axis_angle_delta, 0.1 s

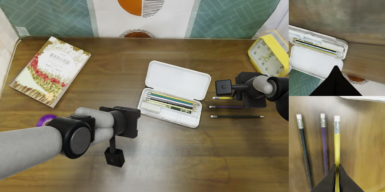R 470 -170 52, 15 9 -98, 99 0 16, 4. L 387 156 97, 43 -39 -81, 24 92 -32, 0. Camera 201 138 664, 40 -2 -92, 0 -100 3

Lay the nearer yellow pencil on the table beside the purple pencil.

right position: 1.2 0.0 -2.7; rotation: 0.68 -0.54 0.49 1.4; gripper: 0.0
left position: 0.3 -0.2 0.5; rotation: 0.08 -0.81 -0.58 1.0
